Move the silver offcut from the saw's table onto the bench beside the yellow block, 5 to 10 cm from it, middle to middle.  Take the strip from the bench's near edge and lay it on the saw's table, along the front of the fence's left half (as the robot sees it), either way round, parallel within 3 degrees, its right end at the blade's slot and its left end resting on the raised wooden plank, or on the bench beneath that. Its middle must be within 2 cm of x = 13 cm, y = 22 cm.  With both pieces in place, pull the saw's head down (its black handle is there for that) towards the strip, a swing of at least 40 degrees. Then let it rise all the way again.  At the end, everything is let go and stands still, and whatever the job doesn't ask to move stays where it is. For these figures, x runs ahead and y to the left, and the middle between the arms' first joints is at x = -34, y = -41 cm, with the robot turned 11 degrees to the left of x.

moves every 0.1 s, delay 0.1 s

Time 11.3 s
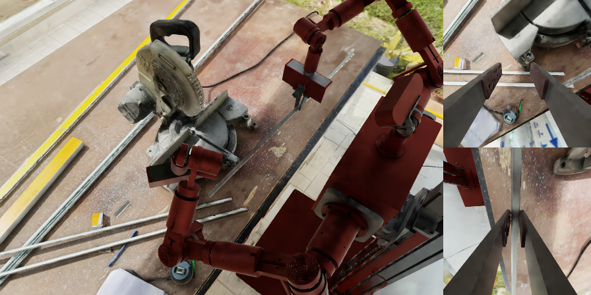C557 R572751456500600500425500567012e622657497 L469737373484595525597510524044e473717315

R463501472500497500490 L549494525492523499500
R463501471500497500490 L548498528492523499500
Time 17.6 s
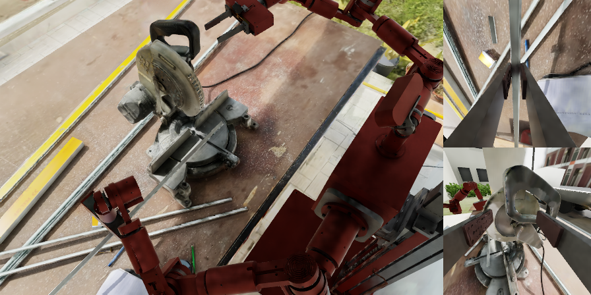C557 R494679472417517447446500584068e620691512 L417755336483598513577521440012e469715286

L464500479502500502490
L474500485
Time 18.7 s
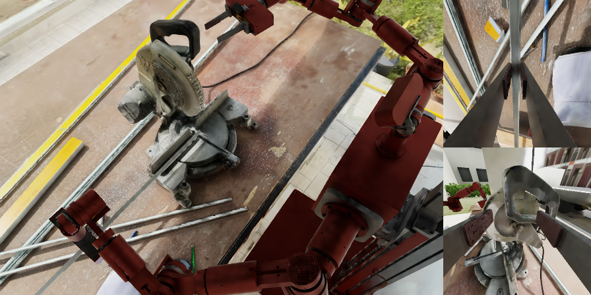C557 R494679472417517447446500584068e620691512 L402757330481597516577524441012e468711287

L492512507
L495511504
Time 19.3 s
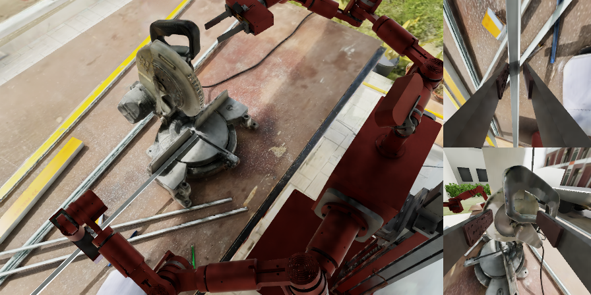C557 R494679472417517447446500584068e620691512 L399763331480597515576525440038e469714290

hold
hold
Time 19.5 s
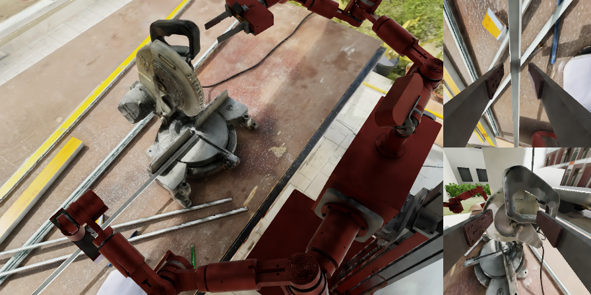C557 R494679472417517447446500584068e620691512 L399763331480597515576525440038e469714290

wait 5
R493502496 L502491499
R487503491 L504483498
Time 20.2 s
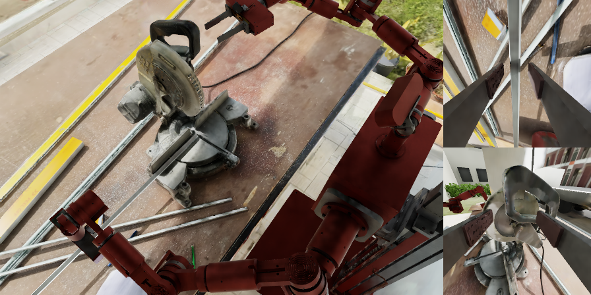C557 R494679472417517447446501584068e619691511 L400762331480597515576525440038e469713290

R482504485 L506474498
R478505482 L509468498
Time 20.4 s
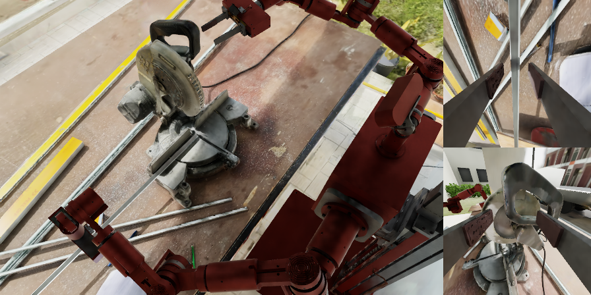C557 R490680469417517447446501584068e616691509 L401758331481597515576525440038e468712290

R478505480 L512466500
R479504480 L514467502
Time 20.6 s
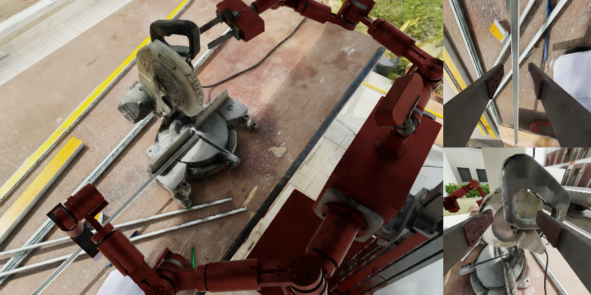C557 R486681466417517447446501584068e612691506 L403751330480597515576525440038e468709290

R482502481 L512476503
R485501481 L508484503e500498507
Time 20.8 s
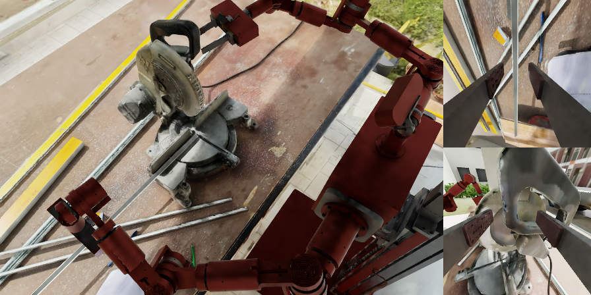C557 R481682462417517447446501584068e608691502 L406744331480597515576525440038e468706290

R488500484 L504492501e500501508
R491500487 L501498501
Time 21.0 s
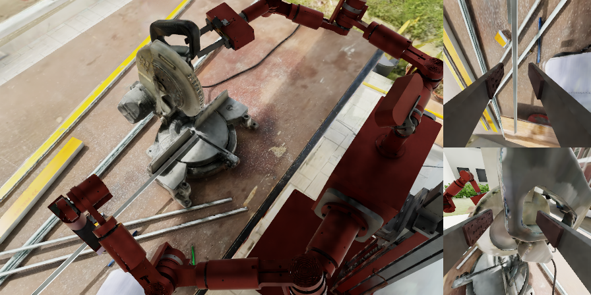C557 R478682458417517446446501584068e605691500 L407742331481597515577525441038e468706291

R495500493500500500485
R499499498500500500484
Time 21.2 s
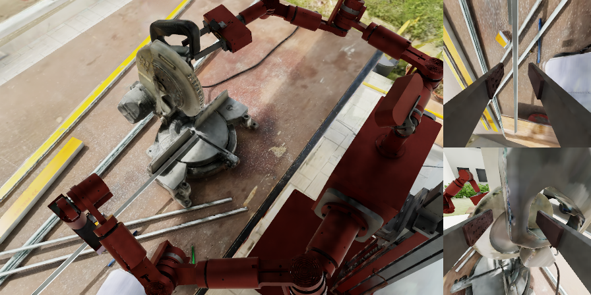C557 R476682456417517447446500584059e604691498 L407741332480597515577525441038e468706292

R501500499500500500493
hold
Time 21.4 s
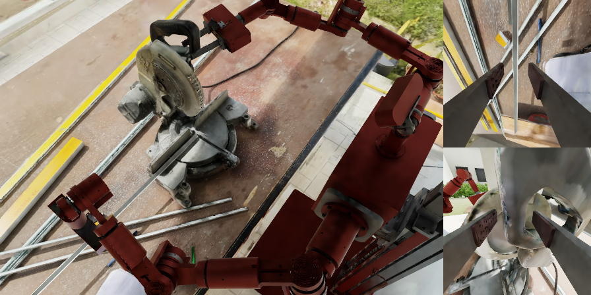C557 R476682457417517447447500585055e604691498 L407741332480597515577525441038e468706292

hold
hold
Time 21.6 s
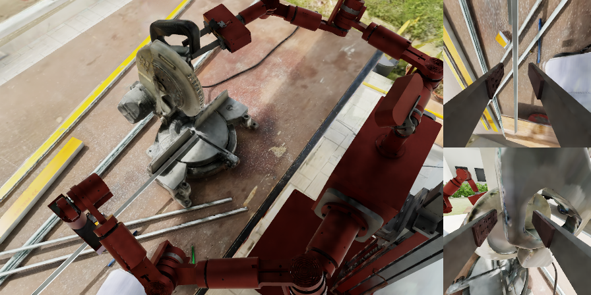C557 R476682457417517448447500585055e604691498 L407741332480597515576525441038e468706292

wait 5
R502500499500499501500
R503500498
R502501498
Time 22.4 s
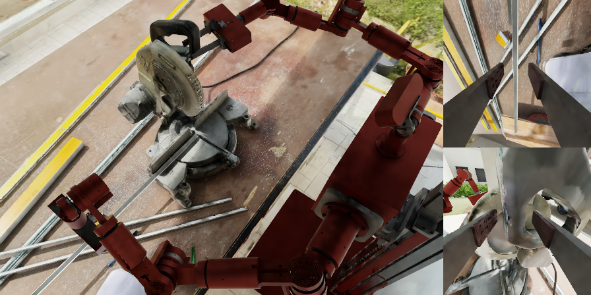C557 R476682457416516448447499585054e604691498 L407741332480597515576525441038e468706292

R503501497501499501500
R504501496
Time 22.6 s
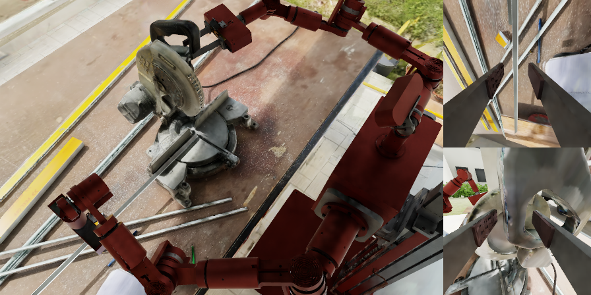C557 R476682457416516448447498585055e604692499 L407741332480597515576525441038e468706292

R504502496501499501500
R505502495
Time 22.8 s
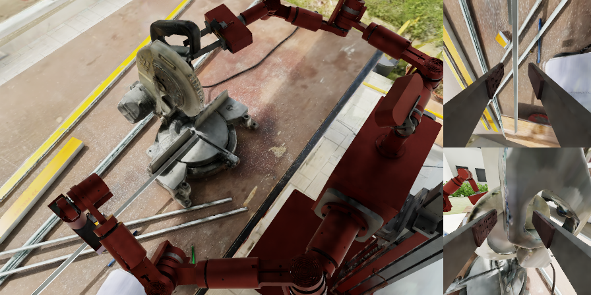C557 R477682457416516448447496584055e605692500 L407741332480597515576525441038e468706292

R507502494501498501500
R508503493502498502500
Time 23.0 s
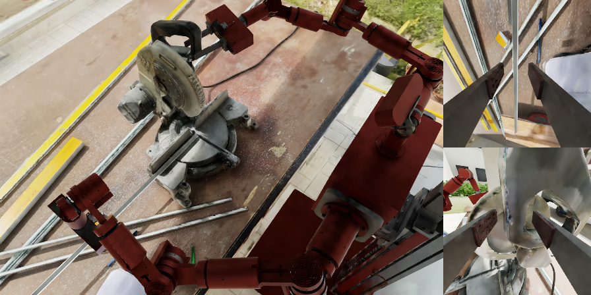C557 R478682456416515447446495584055e606693501 L407741332480597515576525441038e468706292

R510504491502498503500
R511504491503498503500
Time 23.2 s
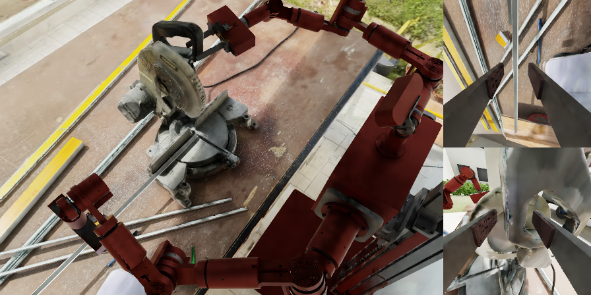C557 R480683454416514447446491583055e608694502 L407741332480597515576525441038e468706292

R513505490503497504500
R514506488504497504500
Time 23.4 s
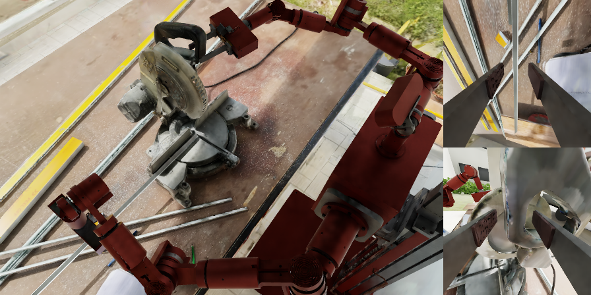C557 R482683453417513446445488583055e609695504 L407741332480597515576525441038e468706292

R515508488504497504500
R516509488504497505500
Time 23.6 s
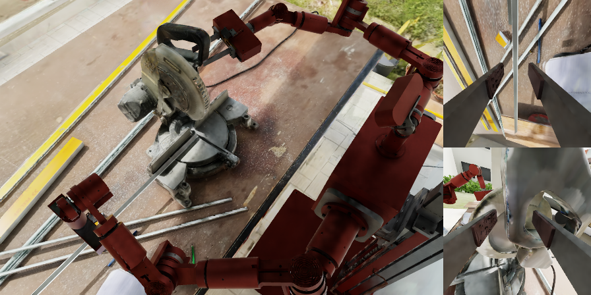C557 R485684451417512445444484581055e611698506 L407741332480597515576525441038e468706292

R516509487505497505500
R515510488505496504500
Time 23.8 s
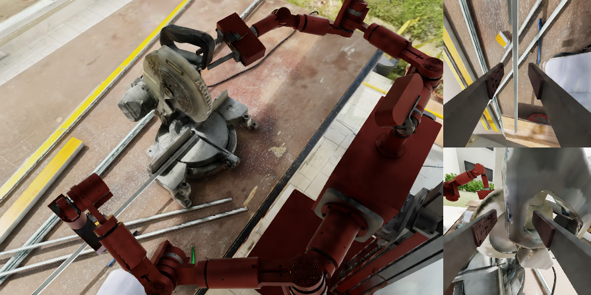C557 R489686448418510444443477579055e613701508 L407741332480597515576525441038e468706292

R515511488505496504500
R515511487505497505500
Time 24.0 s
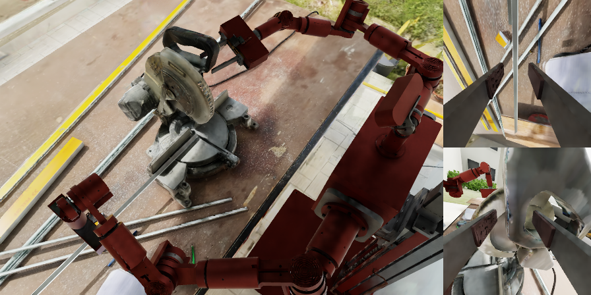C557 R492688446419509442442472577055e615703509 L407741332480597515576525441038e468706292

R515512488505497505500
R515512488505497504500
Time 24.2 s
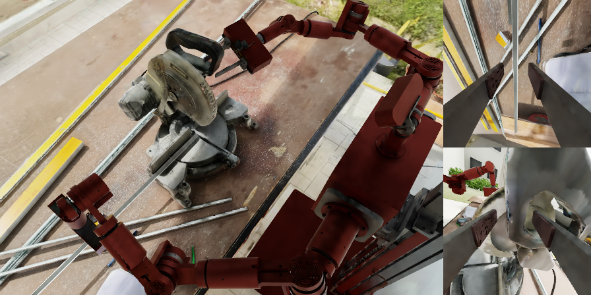C557 R495690444419508441442466574055e617705511 L407741332480597515576525441038e468706292

R514513488505497504500
R514514488505496504500
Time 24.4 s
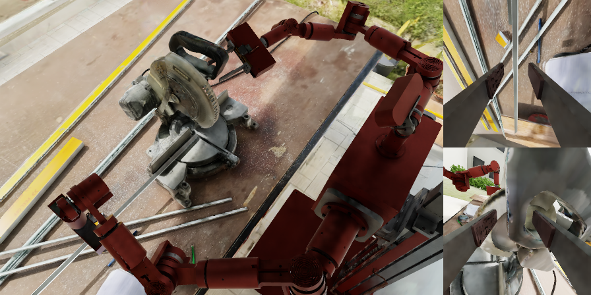C557 R497691442420507441443463573055e618707511 L407741332480597515576525441038e468706292

R514514488505496504500
R514515488505497504500
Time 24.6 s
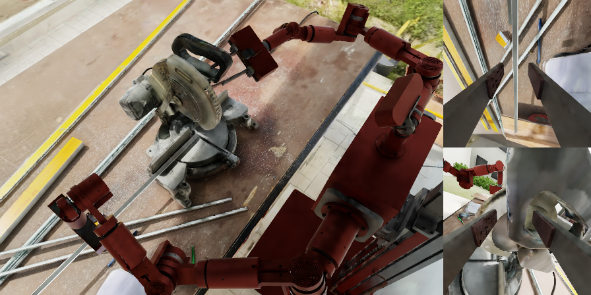C557 R499694440421506439443458570055e620710512 L407741332480597515576525441038e468706292

R514516489506497504500
R514516489506497504500
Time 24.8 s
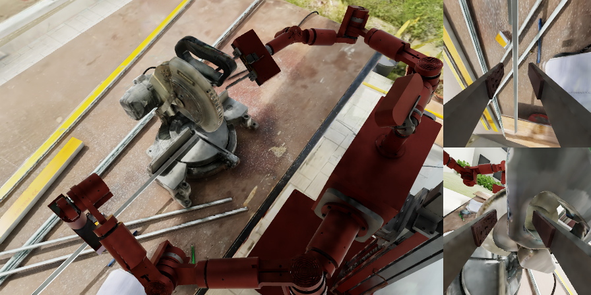C557 R503697438422506438443451566055e621713513 L407741332480597515576525441038e468706292

R513516489505497504500
R513517489505497504500
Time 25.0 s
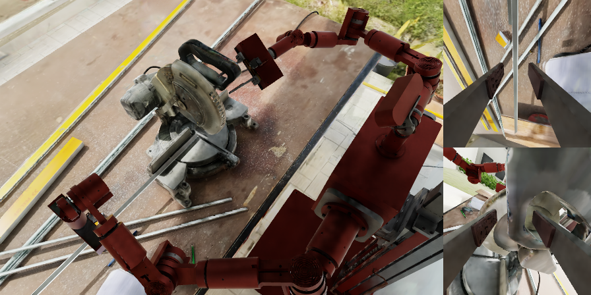C557 R505699436423506437444448564055e622715513 L407741332480597515576525441038e468706292

R513518490506497503500
R512519490506497503500
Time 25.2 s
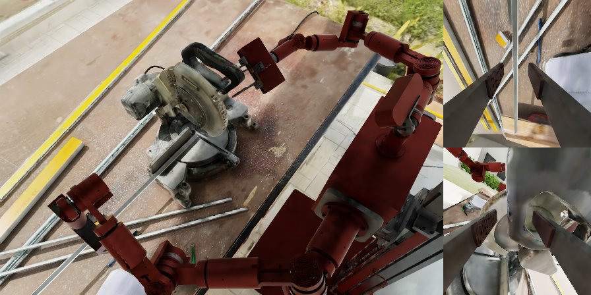C557 R507702434424505436445443561055e624717513 L407741332480597515576525441038e468706292

R511519490506497504500
R511519491506497504500
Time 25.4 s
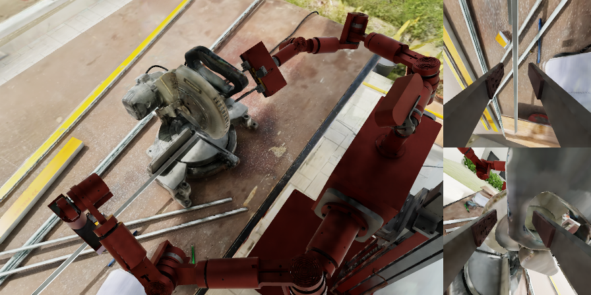C557 R510706432425506434446437556055e625721513 L407741332480597515576525441038e468706292

R511519492506497503500
R511520492506497503500
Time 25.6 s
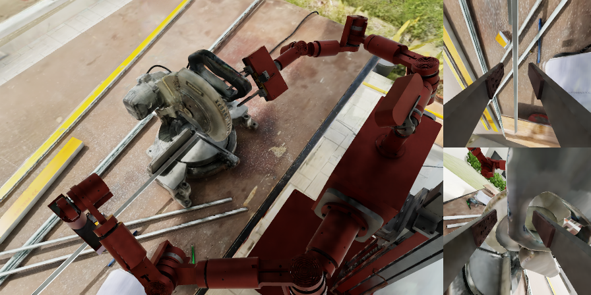C557 R512709430426507433447433552055e626723513 L407741332480597515576525441038e468706292

R510520492506498503500
R510520493505498503500
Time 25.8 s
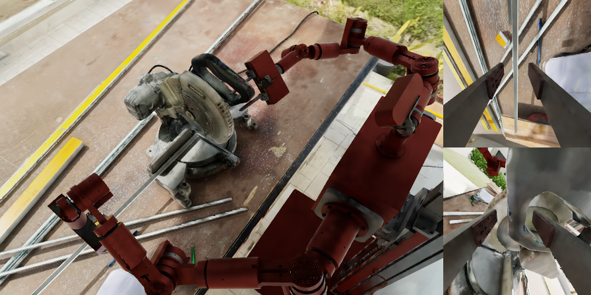C557 R514712429427507432448430549055e627725513 L407741332480597515576525441038e468706292

R508518494505498503500
R507516495504498502500
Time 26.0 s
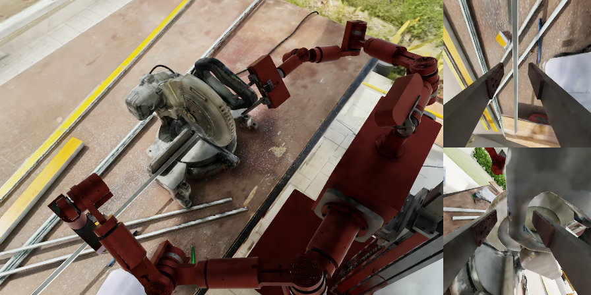C557 R516715428427508432450426545055e628728513 L407741332480597515576525441038e468706292

R505512497503499501500
R504510497502499500500
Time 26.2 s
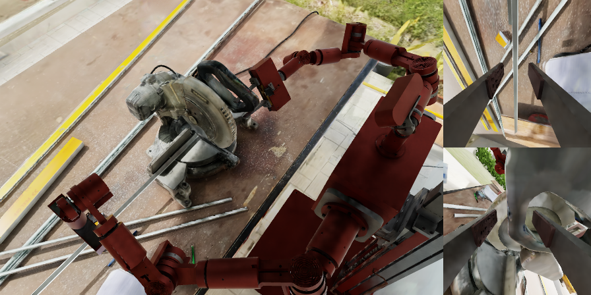C557 R517718427428508431451424542055e629730512 L407741332480597515576525441038e468706292

R502506498
R501504499
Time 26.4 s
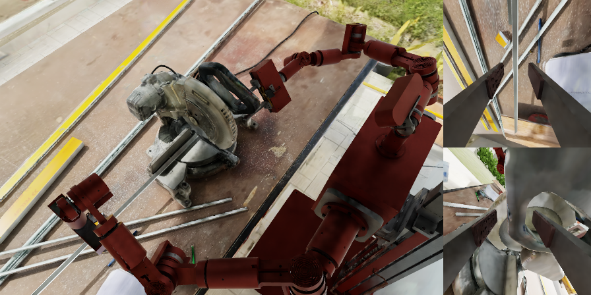C557 R518719426428509431451423541055e629730512 L407741332480597515576525441038e468706292

R501503499
R501503499
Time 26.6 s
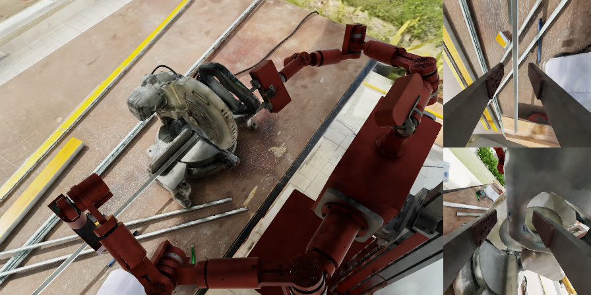C557 R518719426428508431451423541055e629730512 L407741332480597515576525441038e468706292

R501503499
R501502499
R501503499
R501503499
R501502499
R501503500
R501503499
R501503499
R501503499
R499499501499500499500
R497494502498501498500
R495489503496501496500
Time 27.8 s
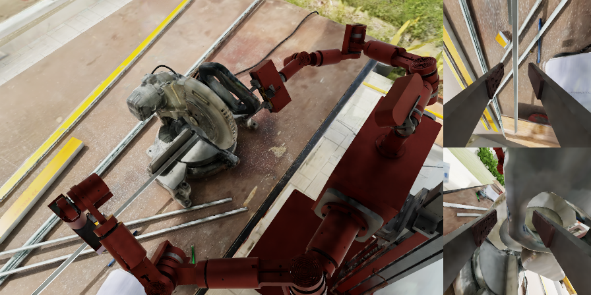C557 R517718427428508431450425543055e629729512 L407741332480597515576525441038e468706292

R493485505494501495500
R489481507493502494500
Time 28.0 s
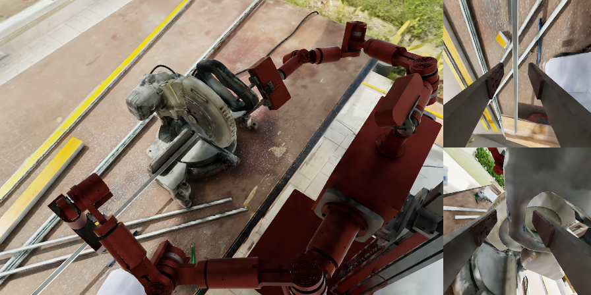C557 R515714428428507431448429547055e628727513 L407741332480597515576525441038e468706292

R487478508492503493500
R486477509491503492500
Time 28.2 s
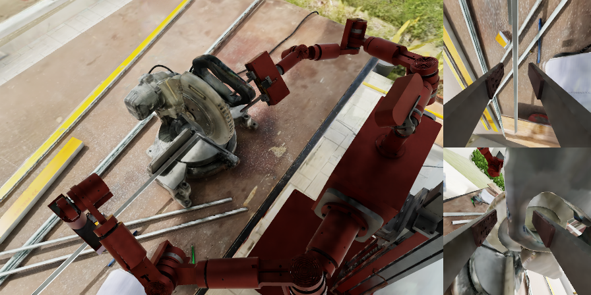C557 R513710430427507432446433551055e626724513 L407741332480597515576525441038e468706292

R485478510491503492500
R484479511492503492500
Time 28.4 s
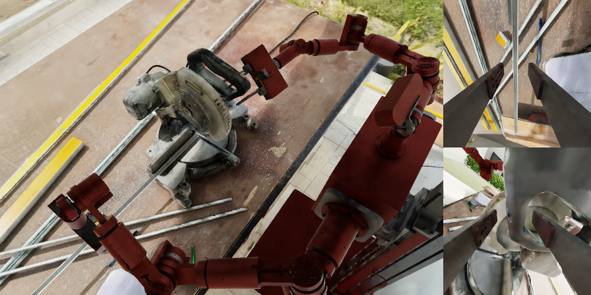C557 R509704433425506434444442559055e624719513 L407741332480597515576525441038e468706292

R484481511492503492500
R483481511492504492500
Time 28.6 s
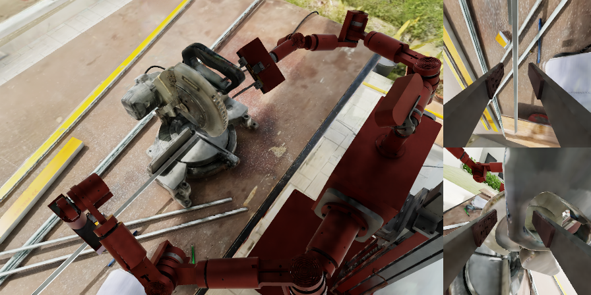C557 R506700435424506436443447563055e622715513 L407741332480597515576525441038e468706292

R482482512492504492500
R482483513492503492500
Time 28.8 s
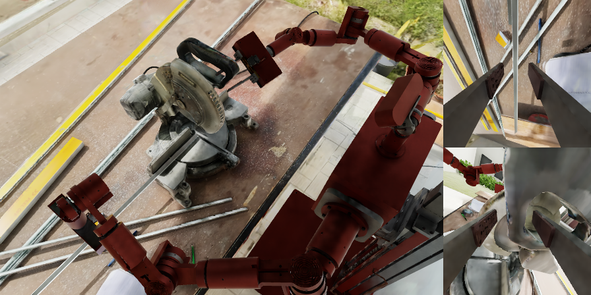C557 R501696438422507438442455568055e620711512 L407741332480597515576525441038e468706292

R481484513492503492500
R480485513492503492500
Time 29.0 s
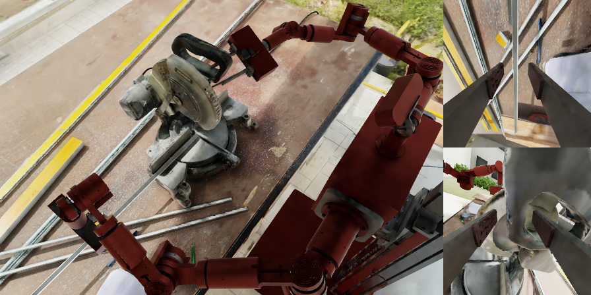C557 R497692441421507440442463572055e618708511 L407741332480597515576525441038e468706292

R480486513492503491500
R480488513492504491500
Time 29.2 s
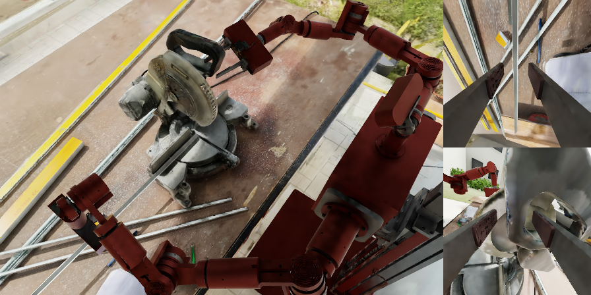C557 R492688445419508442442471576055e615704509 L407741332480597515576525441038e468706292

R479489514492504491500
R479490514492503491500
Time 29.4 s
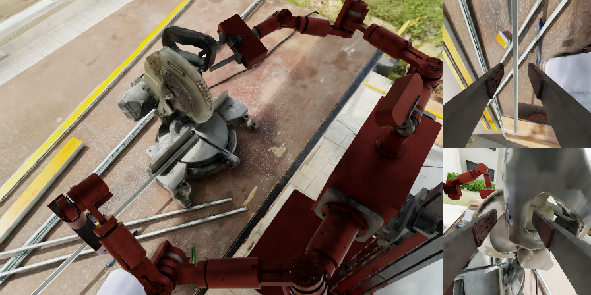C557 R488685449418510444443479580055e613700507 L407741332480597515576525441038e468706292

R479491514493503491500
R481494511494503492500
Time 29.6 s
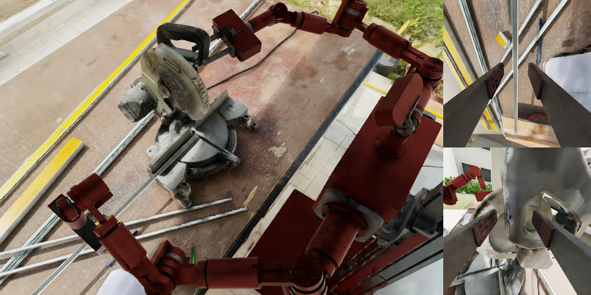C557 R483683453417512446444488582055e609697504 L407741332480597515576525441038e468706292

R484496509495502493500
R489497506496501495512
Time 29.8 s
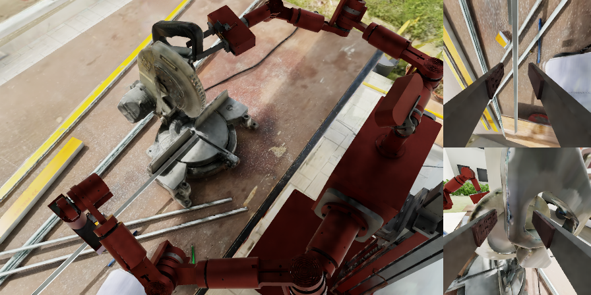C557 R478682456416514447446494584055e606694501 L407741332480597515576525441038e468706292

R493498502497501496512
R502500508
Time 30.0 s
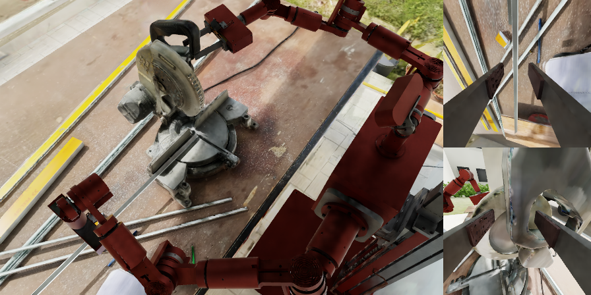C557 R477682456417517447446499584065e604692499 L407741332480597515576525441038e468706292

R510499515
R518499524
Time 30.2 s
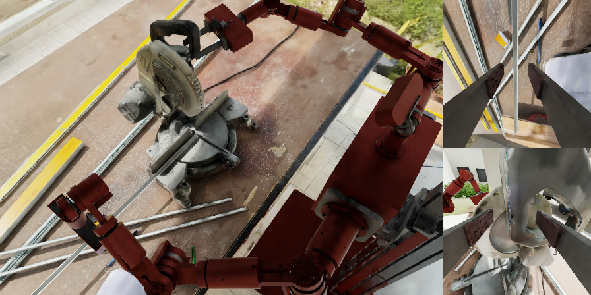C557 R478682458417517447446500584066e605691500 L407741332480597515576525441038e468706292

R524498528
R528496527
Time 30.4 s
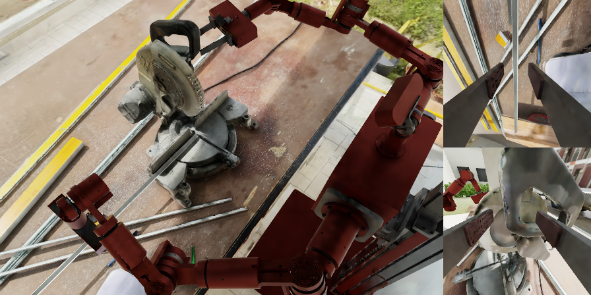C557 R484681464417517447446500584066e611692505 L407741332480597515576525441038e468706292

R530494523
R523495517
